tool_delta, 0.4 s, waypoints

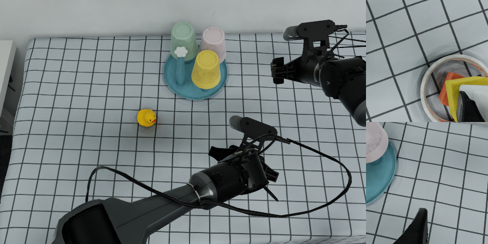R 248 662 441, -11 77 63, 99 1 16, 82. L 136 748 243, 17 91 38, 92 -1 -40, 26. Camera 845, 0 91 41, 100 0 0

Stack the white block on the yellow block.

R500500500500500500501 L500498502500501499496
